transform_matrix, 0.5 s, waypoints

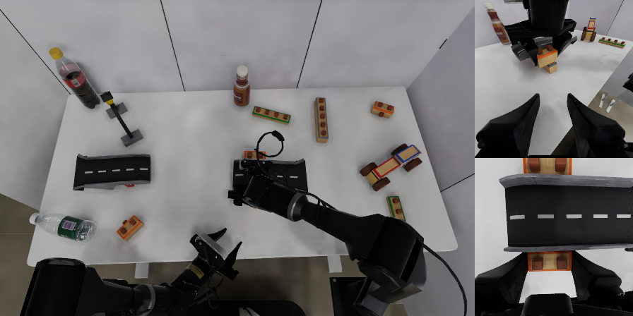R 258 -41 55, 26 -1 -97, -8 -100 -1, 63. L 143 28 53, 66 -58 -47, -66 -75 -1, 47. Camera 2 13 852, 43 -1 -90, -2 -100 0
right matrix: 0.963 -0.078 0.257 0.258 -0.078 -0.997 -0.007 -0.041 0.257 -0.013 -0.966 0.055; gripper: 0.063
left matrix: 0.345 -0.662 0.665 0.143 -0.319 -0.749 -0.581 0.028 0.883 -0.012 -0.470 0.053; gripper: 0.047

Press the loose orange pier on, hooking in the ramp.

right matrix: 0.964 -0.079 0.254 0.256 -0.076 -0.997 -0.019 -0.043 0.255 -0.001 -0.967 0.048; gripper: 0.051
left matrix: 0.344 -0.664 0.664 0.143 -0.319 -0.748 -0.583 0.028 0.883 -0.011 -0.469 0.053; gripper: 0.048
